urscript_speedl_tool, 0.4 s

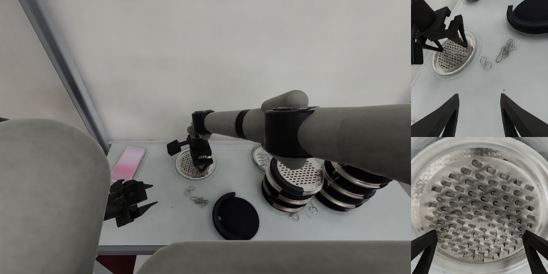R -10 600 476, 0 100 0, -24 0 97, 88. L -138 507 278, 68 50 54, 35 42 -84, 43. Base. Camera 618, 2 71 71, 100 -2 0

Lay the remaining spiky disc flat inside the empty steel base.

speedl(in_tool([0.002, -0.010, -0.007, 0.02, 0.01, 0.01]), a=5) # right
rq_move(1) # right
speedl(in_tool([0.001, 0.007, 0.000, -0.03, 0.00, 0.07]), a=5) # left
rq_move(131) # left
set_base([0.000, 0.000, 0.000])
